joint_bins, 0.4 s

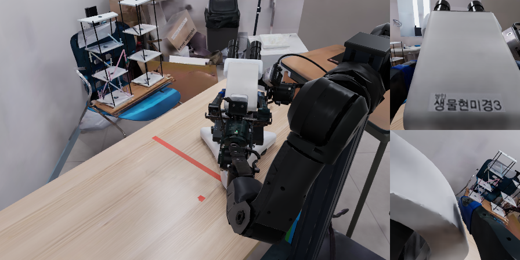R joints 14 60 -55 103 29 -29 13, 351 -141 247, 93 35 -6, 34 -82 46, 32. L joints -10 -31 45 95 -25 -17 -31, 283 -38 304, 49 -80 36, -86 -51 2, 84. Camera -135 617 768, 53 -59 -61, -75 -66 0

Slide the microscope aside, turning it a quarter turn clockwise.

112 125 140 139 117 119 120 0 124 125 128 125 124 116 126 191
